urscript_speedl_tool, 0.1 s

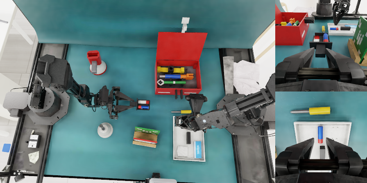R 239 934 181, 1 99 17, 100 0 -7, 27. L -30 918 270, 99 11 -3, -4 1 -100, 21. Camera 988, 0 94 34, 100 0 0

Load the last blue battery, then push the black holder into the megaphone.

speedl(in_tool([-0.026, 0.000, 0.127, 0.00, 0.00, 0.00]), a=5) # right
rq_move(143) # right
speedl(in_tool([0.000, 0.000, 0.000, 0.00, 0.00, 0.00]), a=5) # left
rq_move(231) # left
